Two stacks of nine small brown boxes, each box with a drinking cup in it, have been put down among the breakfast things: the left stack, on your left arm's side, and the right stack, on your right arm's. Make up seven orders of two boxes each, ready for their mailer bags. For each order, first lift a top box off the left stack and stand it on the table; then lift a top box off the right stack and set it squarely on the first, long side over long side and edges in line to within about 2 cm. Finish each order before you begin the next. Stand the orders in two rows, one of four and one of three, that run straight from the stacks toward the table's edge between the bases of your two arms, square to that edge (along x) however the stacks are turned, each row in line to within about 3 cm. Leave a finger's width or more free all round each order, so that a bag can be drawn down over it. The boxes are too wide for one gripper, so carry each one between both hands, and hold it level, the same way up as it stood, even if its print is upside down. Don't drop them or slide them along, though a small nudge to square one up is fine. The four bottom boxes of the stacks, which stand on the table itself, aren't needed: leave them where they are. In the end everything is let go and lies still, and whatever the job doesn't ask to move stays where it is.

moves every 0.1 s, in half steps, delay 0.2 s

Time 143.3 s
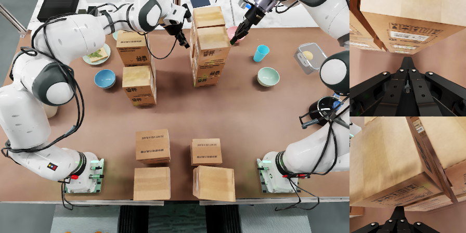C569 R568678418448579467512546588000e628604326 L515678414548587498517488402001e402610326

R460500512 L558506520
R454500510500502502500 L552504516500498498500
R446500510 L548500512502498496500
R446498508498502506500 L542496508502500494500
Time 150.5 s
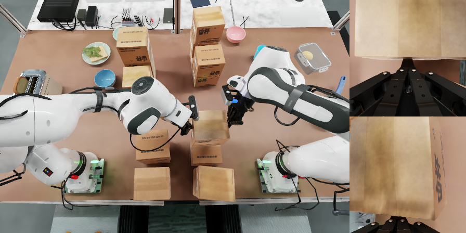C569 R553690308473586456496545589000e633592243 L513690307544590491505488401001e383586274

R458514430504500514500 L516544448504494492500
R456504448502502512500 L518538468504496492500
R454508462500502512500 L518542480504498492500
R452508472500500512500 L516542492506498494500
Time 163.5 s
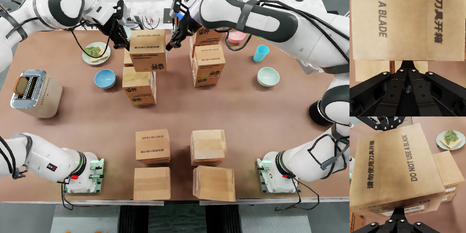C569 R489654388439579492511518598000e610595305 L451654388538593499503498400001e371585280

R548506436502486490500 L588504443
R540508444504486492500 L582506451
R530504452504488494500 L574506460
R518502460504490496500 L564504468
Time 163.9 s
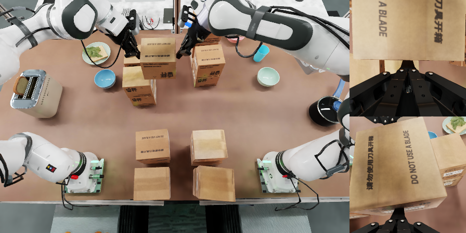C569 R500657379446584490509518598000e615591297 L461657379537593499503498400001e372585278

R508498468502490498500 L556500476
R502492474502490500500 L550496482
R496488480502490502500 L546494486500498494500
R492486484502492504500 L544494490
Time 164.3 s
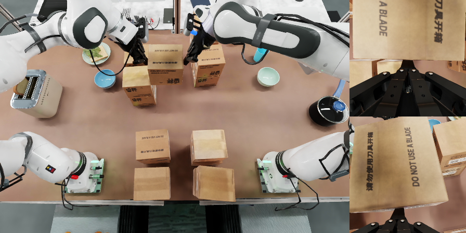C569 R507660374452587489508517598000e618589292 L468660374537593500502499400001e372585277

R490486486502492504500 L544494490
R488486486502492504500 L546496490
R488486486502492504500 L548496490
R486484488502492504500 L546496492
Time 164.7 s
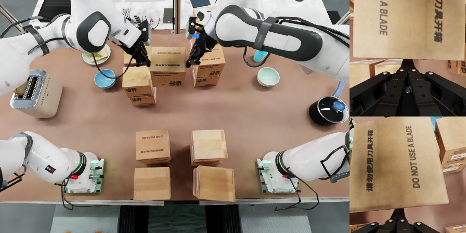C569 R509662372453588488507517598000e619588290 L470661373537593500502499400001e373585277

R482480490502492504500 L542494496
R478476494502492506500 L540490498
R474474496502492506500 L538490500
R472474496502492506500 L538490502
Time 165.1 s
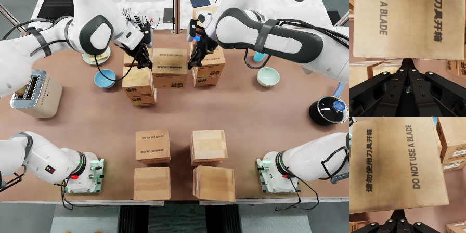C569 R511663371455588488507517598000e619588289 L472662371537593500502500400001e373585277

R472474496502492506500 L538490502
R472474496502492508500 L536490502
R472472496502494508500 L536490502
R472472496502494508500 L536490502
R472472496502494508500 L536490502
R472472496502494508500 L536490502
R472472496502494508500 L536490502
R472472496502494508500 L536490502
R484482488502492504500 L550500494498498494500
R496490480502490502500 L566510486496500494500
R514504468502488498500 L586526473496500496500
R528514462502486496500 L602538465494498494500
R524510464504488496500 L600538471494498494500
R524514462504488498500 L602544471494498494500
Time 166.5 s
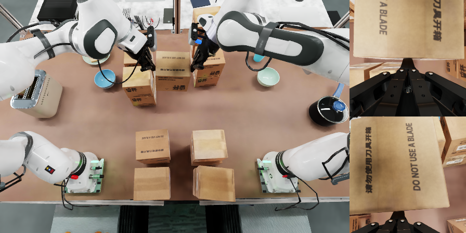C569 R514666368458590487505517598000e620588287 L475664368537593501502500400001e374585277

R524518460504486498500 L602546469494498494500
R524520460504486498500 L602548467496498494500
R522528462504488498500 L604554465496498494500
R520530464504488500500 L602558465496498494500
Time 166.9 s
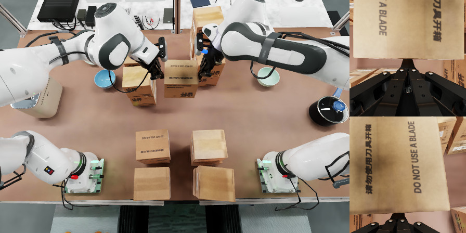C569 R523673363465592485503517599000e622587283 L484672363536593500502499400001e377585280

R516530468506488502500 L600558469496498494500
R510534470506490506500 L598560469496498494500
R508534468506492508500 L598562471496498494500
R504532468506494512500 L594562471496498494500
